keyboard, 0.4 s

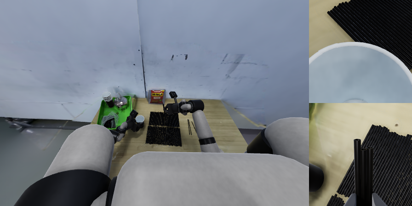R 78 531 452, -58 66 48, 81 40 42, 10. L -108 631 420, 60 49 63, 73 -1 -68, 65. Base. Camera 699, 0 72 69, 100 0 0

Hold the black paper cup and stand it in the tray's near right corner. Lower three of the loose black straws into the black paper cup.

R> a42 r24 i7 q5 j7 x2 L> x1
